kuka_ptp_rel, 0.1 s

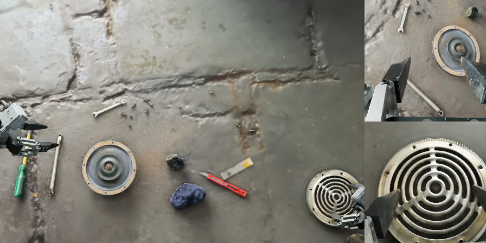R joints -76 35 3 67 19 10 -36, 284 -392 26, 34 46 -82, 81 -59 0, 86. L joints -1 -15 86 -82 -67 -1 37, 357 327 170, 21 -61 -76, -72 -63 30, 60. Camera 136 -5 1332, 24 2 -97, 8 -100 0

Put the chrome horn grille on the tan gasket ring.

R: PTP_REL {A1 -0.05, A2 -0.02, A3 0.05, A4 0.05, A5 -0.02, A6 -0.04, A7 0.07}
R: GRIP(84.8)
L: GRIP(60.4)
